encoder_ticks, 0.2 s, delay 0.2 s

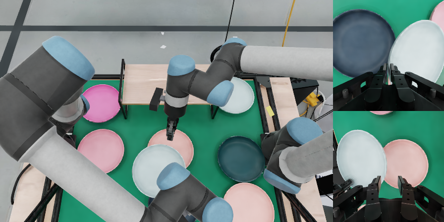R joints -211 -92 120 -111 -69 -20, 19 -8 191, -37 8 -92, 90 -21 -38, 34. L joints -218 -67 95 -93 -85 101, -177 -29 138, 31 28 -91, 68 60 42, 6. Camera -288 18 1018, 43 -1 -90, -1 -100 1
-347,1006,3414,784,1266,1824,34,-429,1290,3123,986,1078,3195,6

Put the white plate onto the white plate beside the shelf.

-343,1019,3421,767,1270,1822,34,-420,1301,3105,990,1093,3229,0
